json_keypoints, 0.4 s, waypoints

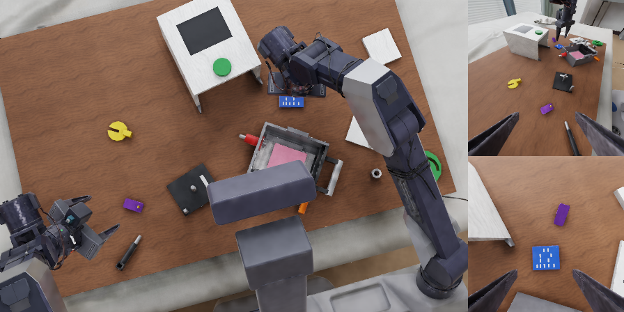R 418 -180 97, 6 -3 -100, -33 -94 1, 74. L 266 274 190, 27 -55 -79, -85 -52 7, 77. Camera 136 39 1342, 15 -4 -99, -28 -96 0
{"right": {"points": [411.7, -176.4, 216.9, 434.0, -135.1, 96.9, 403.0, -224.0, 97.5]}, "left": {"points": [233.4, 339.9, 284.2, 224.1, 248.6, 192.9, 307.3, 298.7, 186.2]}}

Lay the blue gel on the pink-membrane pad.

{"right": {"points": [423.8, -182.4, 160.4, 438.5, -138.1, 40.4, 410.8, -227.5, 40.5]}, "left": {"points": [233.4, 339.7, 284.5, 223.8, 248.3, 193.1, 307.6, 298.7, 186.4]}}
